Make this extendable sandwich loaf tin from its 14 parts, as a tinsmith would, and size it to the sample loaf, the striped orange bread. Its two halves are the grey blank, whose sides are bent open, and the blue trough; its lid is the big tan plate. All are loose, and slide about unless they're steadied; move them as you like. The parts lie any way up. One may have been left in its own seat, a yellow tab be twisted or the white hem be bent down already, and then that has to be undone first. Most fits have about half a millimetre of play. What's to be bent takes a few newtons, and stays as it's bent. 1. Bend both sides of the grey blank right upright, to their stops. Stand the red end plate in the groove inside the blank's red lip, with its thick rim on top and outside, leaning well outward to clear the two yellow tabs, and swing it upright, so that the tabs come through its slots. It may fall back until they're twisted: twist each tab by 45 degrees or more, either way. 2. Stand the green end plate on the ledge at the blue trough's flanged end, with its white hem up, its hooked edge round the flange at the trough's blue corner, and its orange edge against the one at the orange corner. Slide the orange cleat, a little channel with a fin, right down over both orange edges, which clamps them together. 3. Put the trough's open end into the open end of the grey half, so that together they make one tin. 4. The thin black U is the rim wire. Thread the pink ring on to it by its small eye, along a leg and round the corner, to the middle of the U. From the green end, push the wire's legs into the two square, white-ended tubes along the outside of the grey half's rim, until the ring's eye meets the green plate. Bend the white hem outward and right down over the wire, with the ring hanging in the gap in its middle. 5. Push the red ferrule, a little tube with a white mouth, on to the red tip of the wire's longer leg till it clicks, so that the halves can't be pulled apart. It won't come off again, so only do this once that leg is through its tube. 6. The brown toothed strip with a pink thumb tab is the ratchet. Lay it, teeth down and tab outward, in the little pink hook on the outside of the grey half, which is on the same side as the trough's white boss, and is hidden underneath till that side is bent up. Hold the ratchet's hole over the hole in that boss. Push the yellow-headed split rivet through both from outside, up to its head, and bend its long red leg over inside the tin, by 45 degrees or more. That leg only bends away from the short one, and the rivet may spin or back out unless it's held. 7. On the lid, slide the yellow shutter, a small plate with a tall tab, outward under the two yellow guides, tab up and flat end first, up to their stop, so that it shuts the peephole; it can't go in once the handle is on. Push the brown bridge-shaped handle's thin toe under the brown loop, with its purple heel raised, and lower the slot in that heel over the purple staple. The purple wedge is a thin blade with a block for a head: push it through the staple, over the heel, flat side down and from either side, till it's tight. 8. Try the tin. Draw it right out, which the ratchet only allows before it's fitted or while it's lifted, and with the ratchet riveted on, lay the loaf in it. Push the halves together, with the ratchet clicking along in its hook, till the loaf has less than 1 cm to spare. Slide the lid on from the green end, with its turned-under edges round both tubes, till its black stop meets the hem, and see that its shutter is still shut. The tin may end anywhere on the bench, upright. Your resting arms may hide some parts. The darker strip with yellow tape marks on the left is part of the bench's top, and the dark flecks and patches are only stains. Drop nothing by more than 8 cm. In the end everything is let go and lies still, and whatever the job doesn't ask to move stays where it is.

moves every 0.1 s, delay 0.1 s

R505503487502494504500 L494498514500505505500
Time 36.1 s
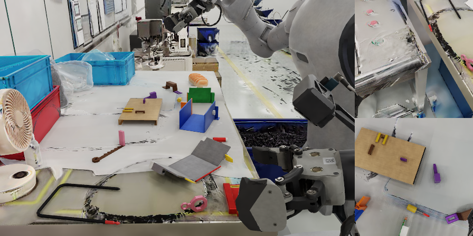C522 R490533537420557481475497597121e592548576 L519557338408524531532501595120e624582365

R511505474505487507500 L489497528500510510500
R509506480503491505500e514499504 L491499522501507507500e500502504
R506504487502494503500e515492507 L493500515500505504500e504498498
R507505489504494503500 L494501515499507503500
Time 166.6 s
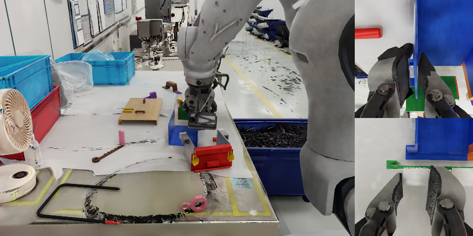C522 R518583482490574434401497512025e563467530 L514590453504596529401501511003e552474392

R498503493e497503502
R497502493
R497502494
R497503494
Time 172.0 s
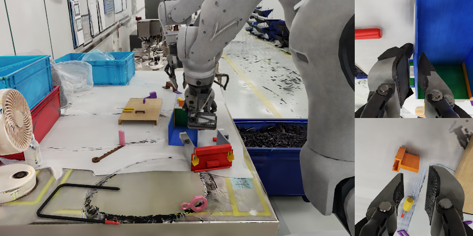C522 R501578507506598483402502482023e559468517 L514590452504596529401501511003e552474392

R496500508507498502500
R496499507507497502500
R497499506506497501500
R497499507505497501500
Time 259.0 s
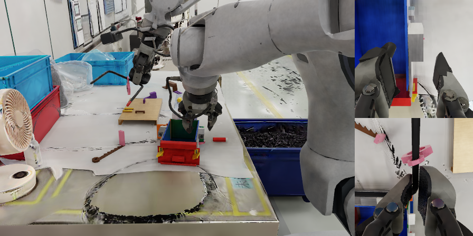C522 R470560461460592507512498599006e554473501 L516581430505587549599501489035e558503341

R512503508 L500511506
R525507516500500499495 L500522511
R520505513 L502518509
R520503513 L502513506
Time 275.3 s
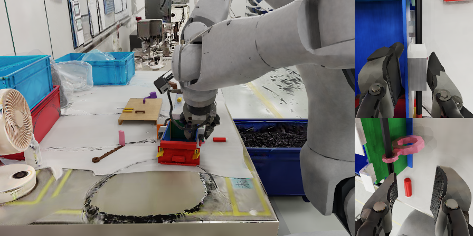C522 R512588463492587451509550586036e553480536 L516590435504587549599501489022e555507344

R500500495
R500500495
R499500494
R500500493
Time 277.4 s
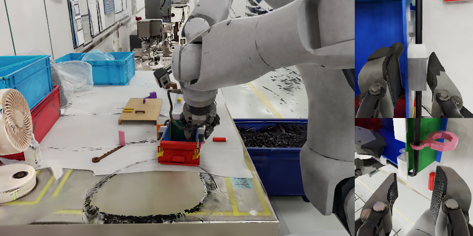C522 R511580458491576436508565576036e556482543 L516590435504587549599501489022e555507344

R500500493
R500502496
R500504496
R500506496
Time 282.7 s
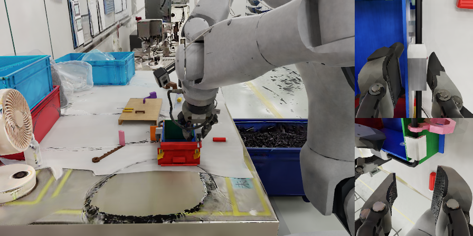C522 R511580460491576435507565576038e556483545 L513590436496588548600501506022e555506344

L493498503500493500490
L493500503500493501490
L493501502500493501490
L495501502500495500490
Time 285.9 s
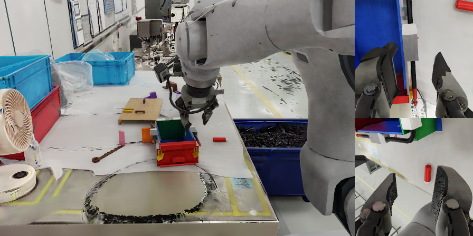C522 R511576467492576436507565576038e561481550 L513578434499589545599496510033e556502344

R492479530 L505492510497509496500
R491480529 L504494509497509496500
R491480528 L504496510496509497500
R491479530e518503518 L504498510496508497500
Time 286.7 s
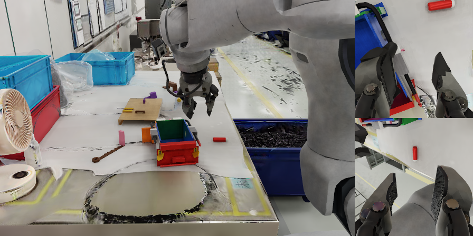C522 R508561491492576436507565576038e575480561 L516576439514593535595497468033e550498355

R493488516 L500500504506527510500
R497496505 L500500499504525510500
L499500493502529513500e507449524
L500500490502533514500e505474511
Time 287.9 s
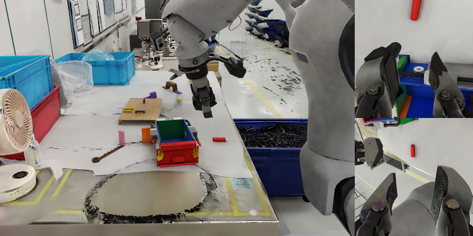C522 R506558495491576436508565576038e578480563 L521578446526595518510516402026e547483378

L506510509493508500500e499492535
L504510505495506500500e502492529
L502509503495505502500
L502508503496504501500
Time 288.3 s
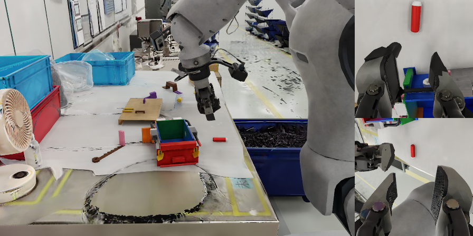C522 R506558495491576436508565576038e578480563 L523582449526596508500508400026e547482390

L502506503497503501500
L502506503497503501500e502497517
L502506503497503500500e503496519
L501505502497503501500
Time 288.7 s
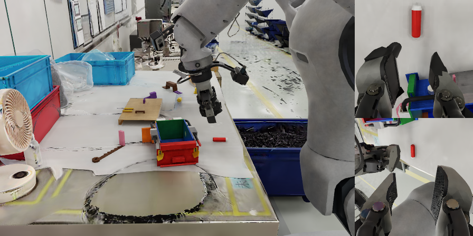C522 R506558495491576436508565576038e578480563 L524585450526597503496504400026e547481395

L501505502497503501500
L501504502
L500503501
Le502498505
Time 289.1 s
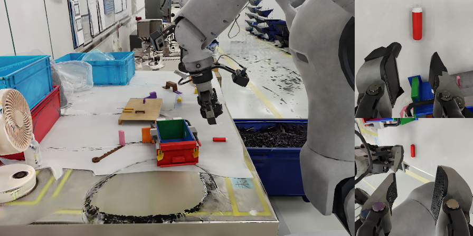C522 R506558495491576436508565576038e578480563 L524586451525597500494502400026e548481399

Le502497505
hold
hold
hold
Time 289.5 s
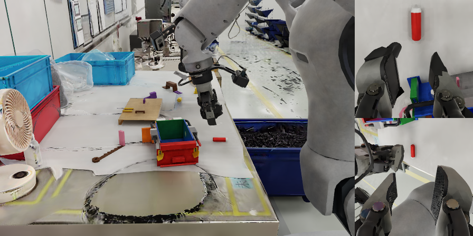C522 R506558495491576436508565576038e578480563 L524586450525597500493501400026e548481400

hold
L503511500
L505521500
L509523499
L507516499
L505513499
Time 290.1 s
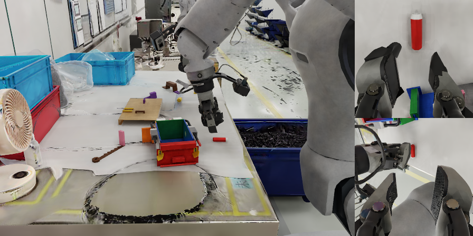C522 R506558495491576436508565576038e578480563 L525593450524597500493501400026e546484400

L504512500
L505511500
L504509500
L504508499e500501505
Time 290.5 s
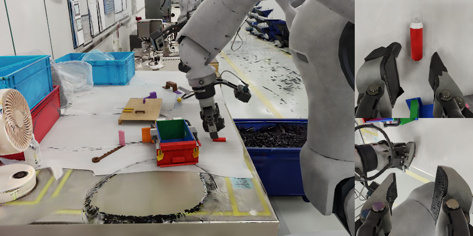C522 R506558495491576436508565576038e578480563 L526597450524597500493501400026e545486401

L503506499e501500505
L502506498
L502506499
L503506500
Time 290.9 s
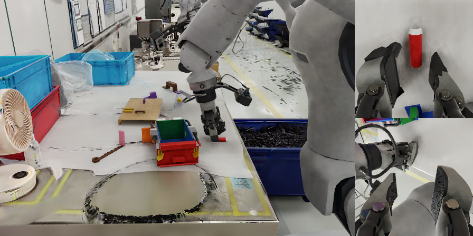C522 R506558495491576436508565576038e578480563 L527600450524597500493501400026e545487402

L503503500499500500474
L502502500499500500474
L501501500500500500486
L501500500500500499489
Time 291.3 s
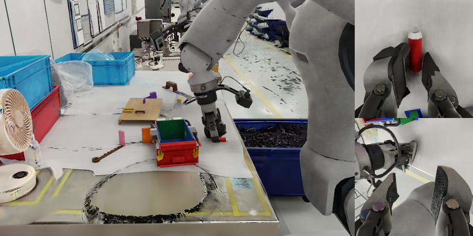C522 R506558495491576436508565576038e578480563 L527601450524597499493501400011e545487402

L501500500500500499490
L501501500500500500490
hold
hold
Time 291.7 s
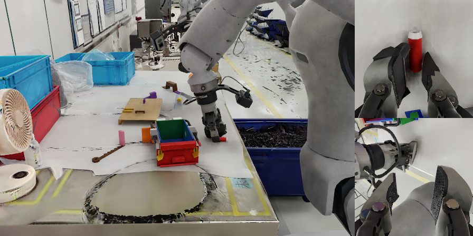C522 R506558495491576436508565576038e577480562 L528601450524597499493501400011e545487402

hold
hold
R498507487507497500500 L500486498
R497514474514495501500 L500472498
R498515467516493501500 L498468487502495502490
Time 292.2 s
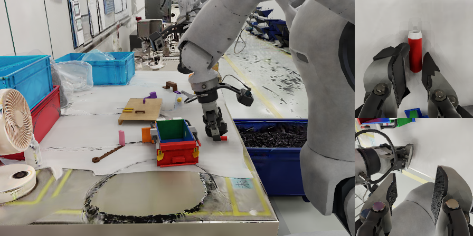C522 R505560491492581443506558581038e574478558 L528596450525597499493501400011e546484400

R499515469515493500500 L498474476504491503490
R498511477511495500500 L500482476503492501490
R498510479510495501500 L500485474504492502490
R497511478511496501500 L500485470505490503490
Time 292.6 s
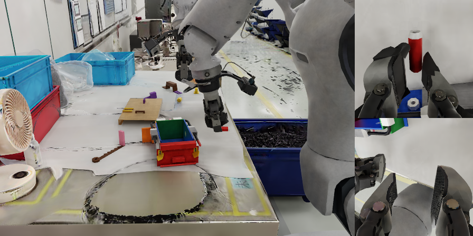C522 R504565481495590457500543590038e565473544 L527588441521598506504506400011e550476388

R498512476511495501500 L499485467505489502490e518483463
R498512476511495501500 L500487468505490503490e520486465
R498512476511495501500 L499489465504489504490
R498511475511495501500e485503465 L499489464505489504490
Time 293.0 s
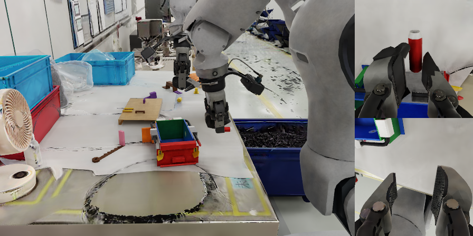C522 R502569472497596471494528596038e559471532 L526583427514598516518513403011e557471374

R500507484507497500500 L499493479503494502490
R500508483507496500500 L498494478503494503490
R498510480510496501500 L497494471504492505490
R499512475511495501500 L497493465504490506490
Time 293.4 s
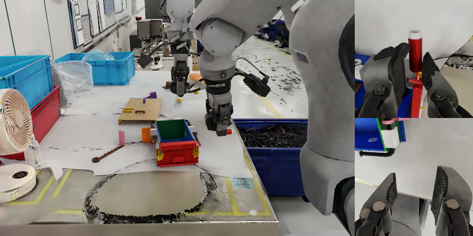C522 R501572466497599484490516598038e555473520 L525580417507597522528520406011e564470361

R499512474511494500500 L495493467503490507490
R498513474512494500500 L491493466502490508490e528507465
R499512475511495501500 L491494469502491507490e526509468
R501508484506497501500 L488504481501491502490
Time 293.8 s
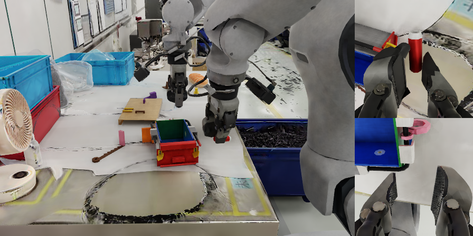C522 R500576457497600499483500599038e551475506 L522578404494596526538526411011e572471349

R501503493 L486512490500491498490
L487514493499492496490
L490512495499494497490
L494506498500497499490
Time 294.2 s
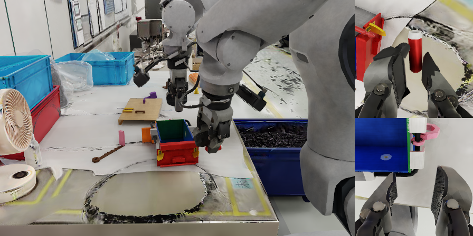C522 R500577455497600501482499598038e551477502 L516583400494597524548524416011e571474347

Re497503503 L498502500501476494490
Re497503504 L499500500503454488490
R501500498 L500500500504447486490
L501500499503444485490
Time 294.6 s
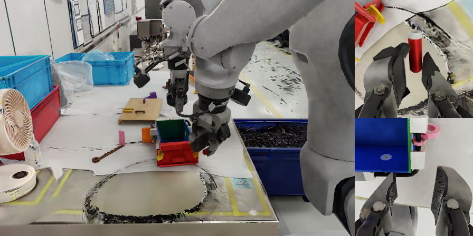C522 R500577455497600501482499598038e550477502 L516583401494597524584518449011e569474349

L501500498502440485490e497481524
L500500497502436484490e498482524
L500503499501455488490e496489518
L501505501500476493490e494496512
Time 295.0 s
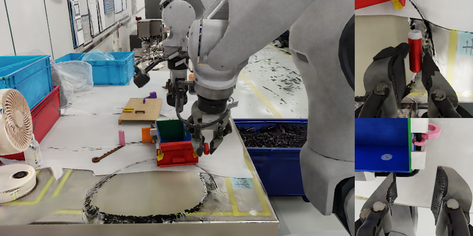C522 R500577455497600501482499598038e550477502 L517584402495597524599502513011e568470354

L499505503499495498490
L498505505
L498504505
L499504505
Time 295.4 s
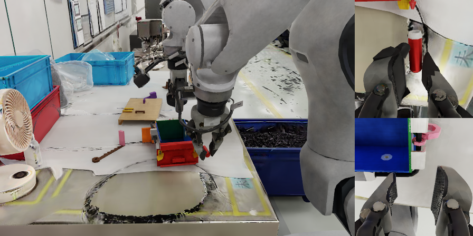C522 R500577455497600501482499598038e550477502 L517586403496597522598500517011e566469357

L498504505
L498503505
L498501503
L499500502
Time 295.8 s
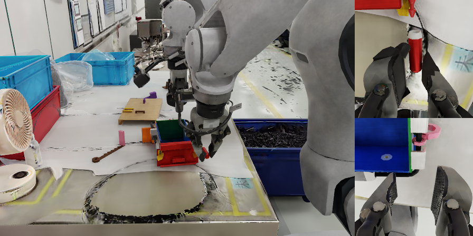C522 R500577455497600501482499598038e550477502 L517587404496597522598500517011e565470358

hold
hold
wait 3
R500508500
R500514500
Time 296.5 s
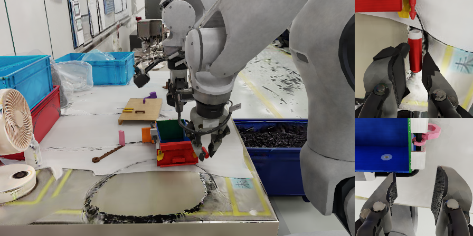C522 R500578455497600501482499598038e550478502 L517587405496597523598500518011e565470358

R501516501501500499500
R501512501
R500510501
R499509501
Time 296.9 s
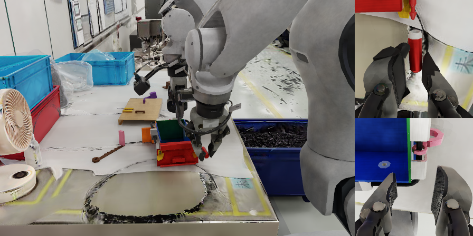C522 R500583455498600501482499598038e548480502 L517587405495597523598501518011e565470358

R500508501
R500508501
R500507501
R500507501
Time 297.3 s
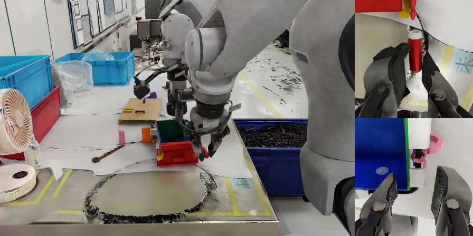C522 R500585455498600501482498598038e547482502 L517587405495597523598501518011e565470358

R500506500
R500504500500499500463
R500502500500499500463e498503503
R499501501501500500476
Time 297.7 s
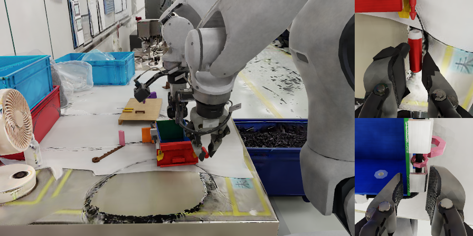C522 R500587455498600501481498598020e547482502 L517587405495597523598501518011e565470358

R500501501500501500482
R500501501500500500482
R500501501500500500482
hold
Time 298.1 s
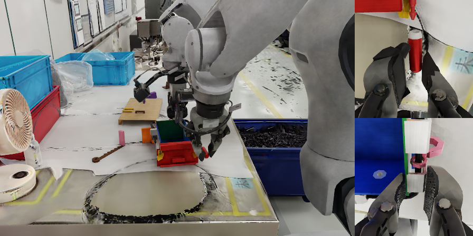C522 R500586455498600501482498598020e546483502 L517587405495597523598501518011e565470359

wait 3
L499500502
L498501504499501500490
L497501505
L498501505498501500490
L498500505
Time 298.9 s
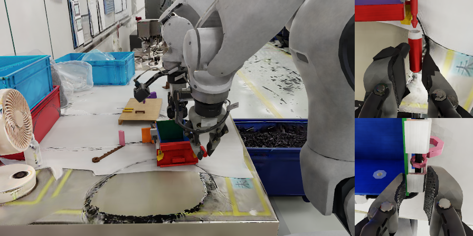C522 R500586455498600501482498598020e546483502 L516587407495598521599501517011e564470360

L499500505
L499500505
L499501505
L499501506
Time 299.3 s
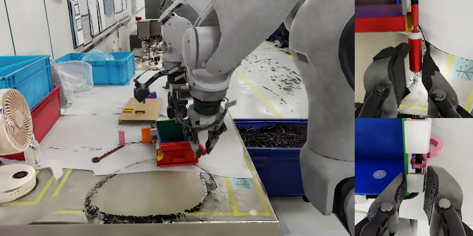C522 R500586455498600501482498598020e546483502 L515587409496598521599501516011e563470362

L499500506
L498500506
L498500506
L498500507e498503499
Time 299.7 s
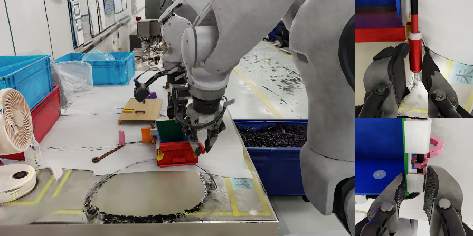C522 R500586455498600501482498598020e546483502 L515587411496598521599501516011e562470364

L498500506e498503499
L499500504
L499500503
L499500503
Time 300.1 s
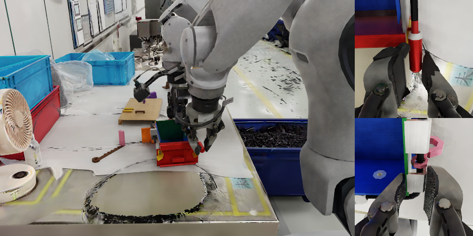C522 R500587455498600501482498598020e546483502 L515588412496598520599501516011e561471364

L499499503
L499499503
L499499503
L499499503
L499499503
L500500500
L500500498
L500499497
L500500495
L501500493
L501500494
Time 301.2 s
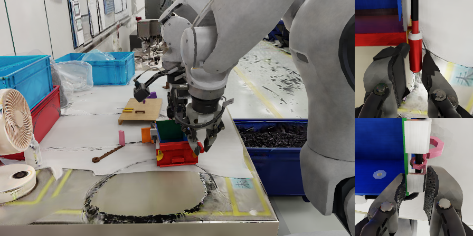C522 R500587455498600501482498598020e546483502 L515588411495598521599501516011e561471363

L501500496
L501500496
L501500497
L501500497
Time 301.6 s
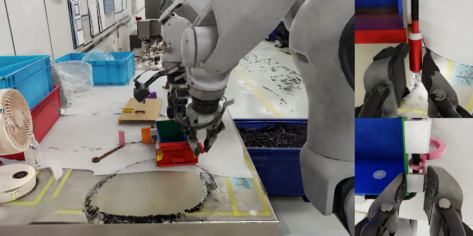C522 R500587455498600501482498598020e546483502 L515587411495598521599501516011e562471362

L501501497
L501501497
L501501498
hold
